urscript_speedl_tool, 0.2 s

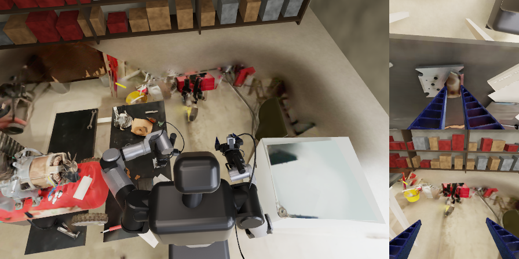R 171 1139 616, -20 25 95, 98 -3 22, 103. L -241 1247 481, -18 98 -6, 27 -1 -96, 24. Camera 1272, -1 86 50, 100 2 0

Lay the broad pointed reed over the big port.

speedl(in_tool([0.000, 0.000, 0.000, 0.00, 0.00, 0.00]), a=5) # right
rq_move(0) # right
speedl(in_tool([0.001, 0.003, 0.020, 0.00, 0.00, 0.00]), a=5) # left
rq_move(204) # left
